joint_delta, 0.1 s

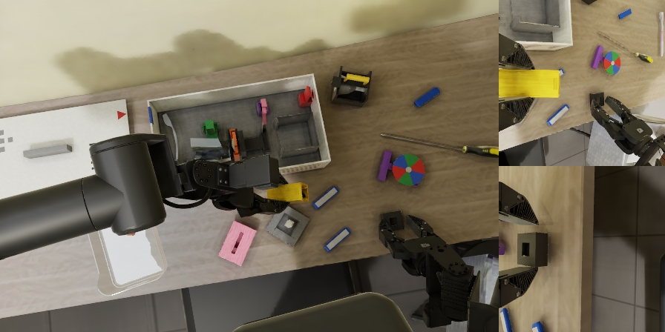R joints 109 -91 -31 -137 106 16 50, 183 -289 21, 50 1 -86, -1 100 0, 54. L joints 103 132 83 -129 57 41 -20, 276 -39 163, -13 -66 -74, -99 12 7, 33. Camera 202 34 990, 16 -3 -99, -16 -99 0

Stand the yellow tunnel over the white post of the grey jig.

R494593478443524424479501 L524445509476487452551467
